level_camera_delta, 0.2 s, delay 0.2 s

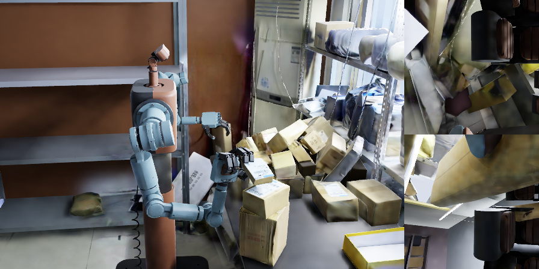R 180 626 1389, 66 -8 -74, 19 98 6, 22, tips -69 -79 101, -75 -114 112, -50 -119 108, -14 -81 61, 5 -91 50. L 102 872 2384, 13 93 35, 93 -24 27, 74, tips -75 68 112, -88 152 115, -65 166 113, -12 82 61, 8 91 51. Base. Head 0 50. Camera 966, 0 34 94, 100 0 0

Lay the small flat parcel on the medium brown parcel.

R505513498500499500478t500500500i500499500m500499500r500500500l500500500 L500500500500500500501t500500500i500499500m500499500l500500500
